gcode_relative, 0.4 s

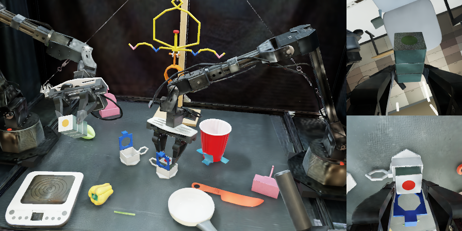R -28 -4 48, -10 3 -99, -45 -89 2, 36. L -161 217 228, -87 -14 -47, -2 -95 31, 36. Camera -808 -98 618, 88 9 -47, 12 -99 4

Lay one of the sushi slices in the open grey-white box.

T1 G91 G1 X0.0 Y0.2 Z-5.7 A-0.1 B0.2 C0.0 S0.0
T2 G91 G1 X0.0 Y0.0 Z0.0 A0.0 B0.0 C0.0 S0.0
